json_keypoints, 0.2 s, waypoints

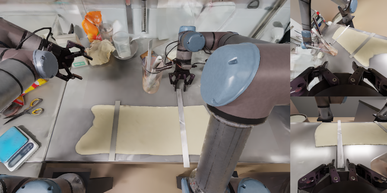R 493 -194 25, -58 1 -81, 2 100 0, 46. L 460 242 251, 5 -69 -72, -65 53 -55, 87. Camera 74 5 753, 46 -1 -89, 0 -100 1
{"right": {"points": [562.8, -195.7, 122.7, 492.2, -227.2, 25.3, 493.7, -161.5, 25.1]}, "left": {"points": [454.8, 325.6, 337.6, 425.8, 270.7, 221.8, 494.9, 214.2, 280.8]}}

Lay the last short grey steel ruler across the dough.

{"right": {"points": [557.6, -207.8, 137.7, 486.7, -239.5, 40.4, 488.4, -173.4, 40.1]}, "left": {"points": [454.6, 326.5, 337.4, 425.6, 271.2, 221.7, 495.3, 214.8, 281.2]}}
